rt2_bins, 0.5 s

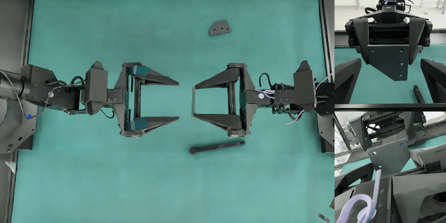R 3 -47 199, 0 100 -1, 100 0 0, 53. L -1 9 217, 0 -100 0, -100 0 -1, 65. Camera -142 7 805, 20 2 -98, 1 -100 -2

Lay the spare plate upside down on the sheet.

0 128 128 129 128 128 128 206 130 110 128 128 128 128 0
